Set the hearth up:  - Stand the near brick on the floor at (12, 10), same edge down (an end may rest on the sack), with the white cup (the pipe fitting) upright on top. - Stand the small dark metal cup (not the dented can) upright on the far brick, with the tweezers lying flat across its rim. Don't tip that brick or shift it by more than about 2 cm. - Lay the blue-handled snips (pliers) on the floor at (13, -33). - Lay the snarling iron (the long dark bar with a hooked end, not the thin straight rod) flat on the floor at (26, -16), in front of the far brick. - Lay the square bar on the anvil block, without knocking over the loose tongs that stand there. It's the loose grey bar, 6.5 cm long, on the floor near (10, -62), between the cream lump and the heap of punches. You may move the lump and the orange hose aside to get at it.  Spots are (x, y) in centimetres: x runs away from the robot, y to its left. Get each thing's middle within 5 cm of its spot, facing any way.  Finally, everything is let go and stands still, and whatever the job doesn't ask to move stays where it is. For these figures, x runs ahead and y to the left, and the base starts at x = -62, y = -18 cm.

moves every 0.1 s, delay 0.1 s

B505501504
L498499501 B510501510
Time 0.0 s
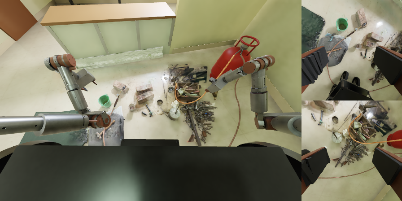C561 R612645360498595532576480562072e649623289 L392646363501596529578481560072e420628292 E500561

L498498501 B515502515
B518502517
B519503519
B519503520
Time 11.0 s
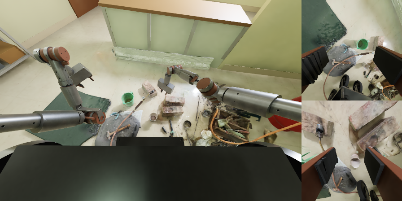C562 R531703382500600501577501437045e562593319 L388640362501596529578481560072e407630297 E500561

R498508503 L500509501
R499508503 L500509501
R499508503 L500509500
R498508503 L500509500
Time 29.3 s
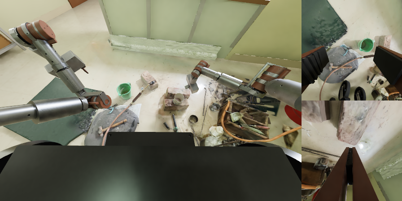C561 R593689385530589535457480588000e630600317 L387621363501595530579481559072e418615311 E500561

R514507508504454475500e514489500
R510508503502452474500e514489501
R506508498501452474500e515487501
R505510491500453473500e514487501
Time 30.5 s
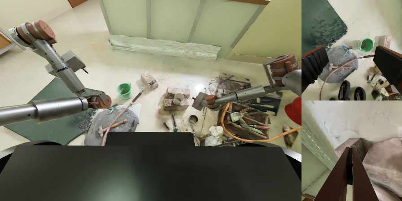C561 R601706363494575565463559428000e646584317 L387621363501595530579481559072e418615311 E500561

R513511466495476488500e506491500
R512508472496481491500e505492500
R510506480498487494500e503495500
R506503488499493496500e501498500
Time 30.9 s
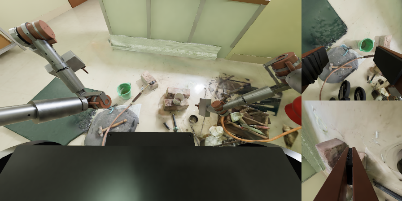C561 R605710349486581557499557418000e648581317 L387621363501595530579481559072e418615311 E500561

R502501495e501499500
hold
hold
hold
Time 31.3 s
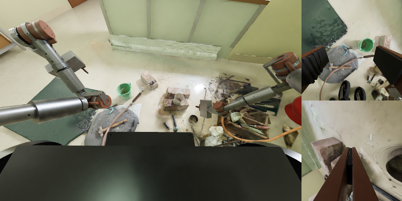C561 R606711347485582556504557418000e648581317 L387621363501595530579481559072e418615311 E500561

hold
R498505504
R496509507
R495510508
R495510508
R495510507
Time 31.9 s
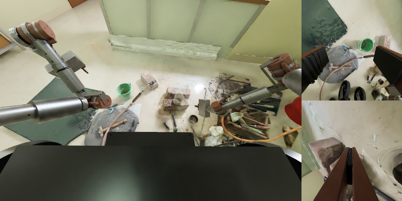C561 R605714350486582556504557418000e646583318 L387621363501595530579481559072e418615311 E500561

R495510507
R495510508
R495510508
R494510507
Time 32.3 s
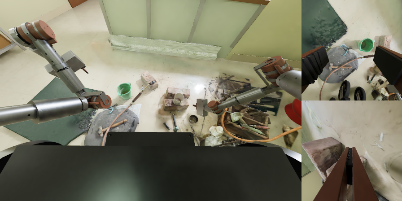C561 R603718354486582556505557418000e642586319 L387621363501595530579481559072e418615311 E500561

R494510507
R495510507
R495511507
R495511508
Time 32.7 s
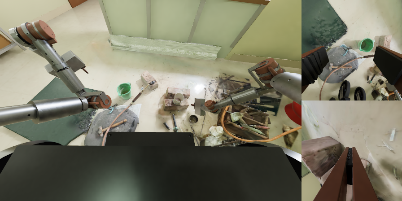C561 R601722357486582556505557418000e639589319 L387621363501595530579481559072e418615311 E500561

R495510508
R495510507
R494510507
R494510507
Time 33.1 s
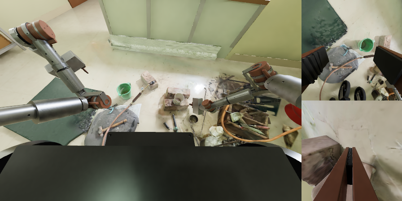C561 R599727361486582556505557418000e634593319 L387621363501595530579481559072e418615311 E500561

R494510508
R494507505
R494503503
R494500501
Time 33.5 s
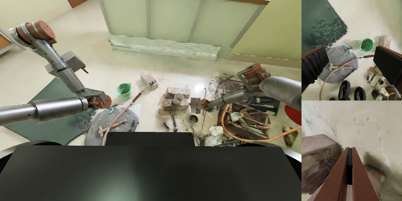C561 R597729364486582556504557418000e631596319 L387621363501595530579481559072e418615311 E500561

R494499500
R494499499
R494498499
R494497499
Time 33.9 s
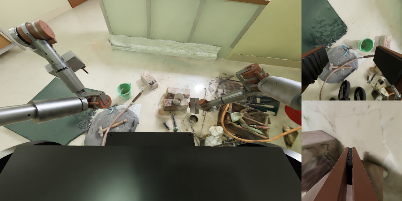C561 R594729364486582556504557418000e630596320 L387621363501595530579481559072e419615311 E500561

R493497499
R493498499
R492498499
R491497498
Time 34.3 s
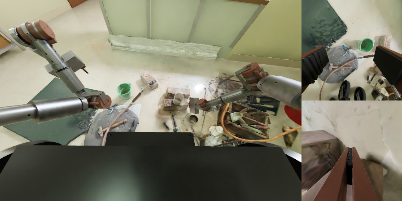C561 R594728363487582556504557418000e629595321 L387621363501595530579481558072e418615311 E500561

R491497498
R491497498
R491497498
R491497499
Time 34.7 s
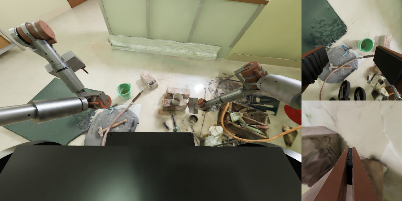C561 R590727363487582556504557418000e627594322 L387621363501595530579481559072e418615311 E500561

R491497498
R490497498
R491498498
R491498498
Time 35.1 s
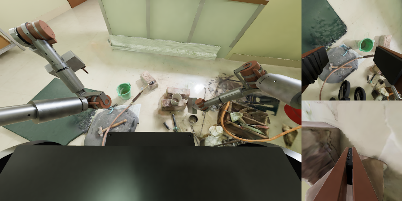C561 R588726362488582556504557418000e626593322 L387621363501595530579481559072e418615311 E500561

R491497498
R491497498499501501500
R491497498
R491497499
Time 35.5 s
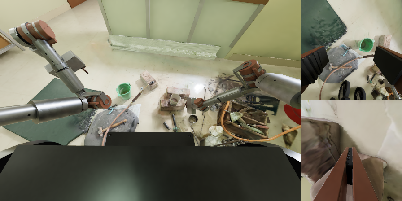C561 R585724361488582556503556418000e624593323 L387621363501595530579481558072e418615311 E500561

R491497499
R491497498
R490497498
R490498498
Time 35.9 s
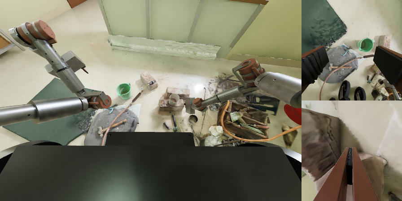C561 R582723361488582556503556418000e623592324 L387621363501595530579481559072e418615311 E500561

R491497498
R491497498
R491497498500501500500
R490497498
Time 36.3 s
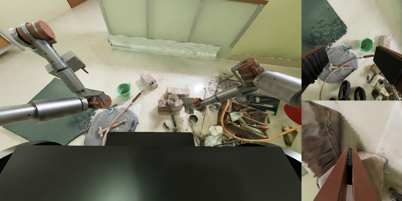C561 R579722360488582556503556418000e621592324 L387621363501595530579481559072e418615311 E500561

R490498498
R494498499
R495498499
R493498499
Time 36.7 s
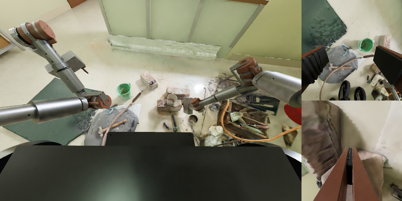C561 R577721360489582556503556417000e619591325 L387621363501595530579481559072e418615311 E500561

R493498499
R493498499
R494499499500501501500
R495499499
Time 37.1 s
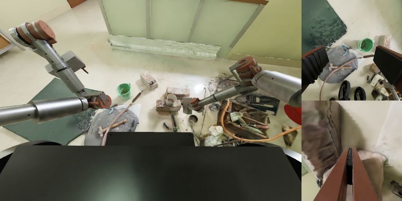C561 R575720359489582556502557418000e618591325 L387621363501595530579481559072e418615311 E500561

R495499498
R495499498
R495498499
R495499499
